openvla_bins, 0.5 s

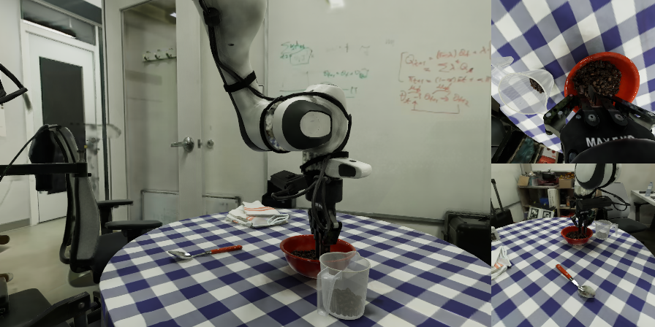R 162 191 622, 0 100 8, -12 -8 99, 19. Camera 294, 0 -100 -8

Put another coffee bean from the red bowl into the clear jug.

128 132 128 128 128 128 52
